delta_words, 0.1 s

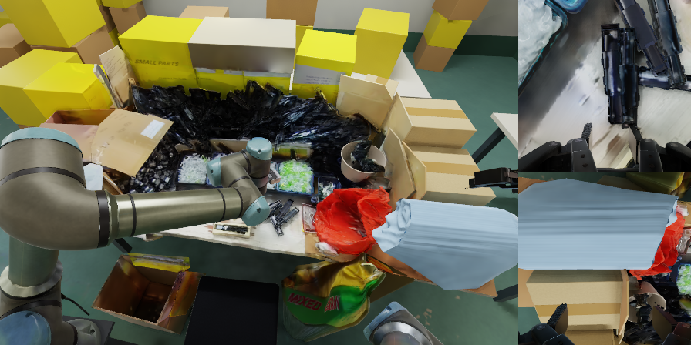R 514 434 324, 3 87 48, -99 -2 11, 88. L -19 802 489, -6 100 -5, 48 -2 -88, 42. Camera 864, 0 77 64, 100 0 0

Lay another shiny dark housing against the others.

L right 57 down 5 near 27 ccw 9 tipleft 2
